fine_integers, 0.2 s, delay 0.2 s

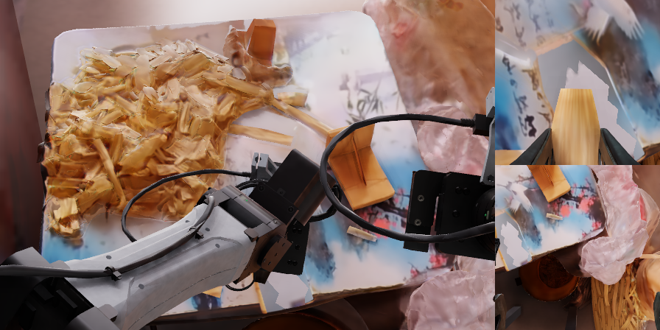R 275 -199 309, 47 2 -88, 0 -100 -2, 98. L 339 -1 78, 44 -1 -90, -2 -100 0, 32. Camera -32 -36 818, 55 9 -83, 16 -99 0
27504,-19936,30879,-30280,5,-7552,9820,33864,-94,7799,30586,-306,7138,3162

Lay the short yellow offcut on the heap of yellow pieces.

27505,-19933,30883,-30279,4,-7554,9820,37107,4925,9413,30689,368,7159,2538
